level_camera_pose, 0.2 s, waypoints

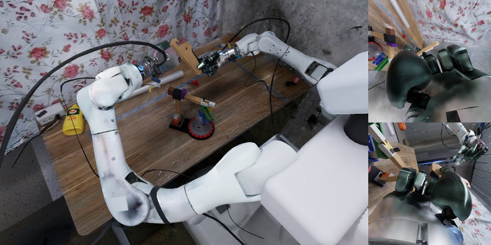R 49 638 757, -64 -34 -69, 68 -66 -31, 12, tips 44 -145 240, 43 -166 239, 37 -138 147, 59 -137 142, 72 -143 123. L -64 548 659, -15 68 71, 70 -44 56, 33, tips -34 150 231, -32 195 230, -9 153 138, 12 156 132, 27 165 118. Camera 1002, 0 81 59, 100 0 0
R512660439436466431568434469012t500500500i500500500m500500500r500500500l500500500 L484637415485568571570456556033t500500500i500500500m500500500r500500500l500500500

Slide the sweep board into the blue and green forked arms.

R516656435443456431572433483000 L485632408498565576574450545031
